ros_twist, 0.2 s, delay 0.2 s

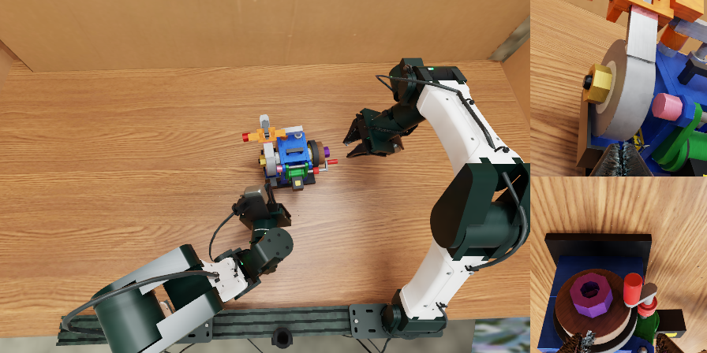R 382 -176 143, -4 51 -86, -99 -11 -2, 29. L 295 22 111, 97 -10 -21, 0 -91 41, 0. Camera 62 39 785, 37 -2 -93, -3 -100 1

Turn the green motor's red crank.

right_twist: {linear: {x: -0.003, y: 0.003, z: -0.001}, angular: {x: 0.00, y: 0.00, z: 0.00}}
right_gripper: {position: 0.030}
left_twist: {linear: {x: 0.000, y: 0.000, z: 0.000}, angular: {x: 0.00, y: 0.00, z: 0.00}}
left_gripper: {position: 0.000}
